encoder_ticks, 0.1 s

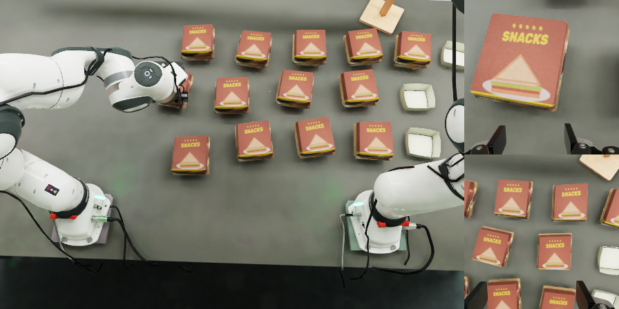R joints 3 -6 1 -94 2 92 0, 533 -461 515, 7 5 -100, 11 -99 -4, 89. L joints -25 -4 -17 -151 28 157 -70, 360 214 148, 30 -1 -95, 2 -100 2, 64. Camera -222 -20 1242, 33 1 -94, 3 -100 0
2087,1983,2058,983,2075,3093,2043,89,1758,2006,1850,333,2372,3838,1256,64

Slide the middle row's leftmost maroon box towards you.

2087,1983,2058,983,2075,3093,2043,89,1776,1981,1855,319,2433,3846,1235,64
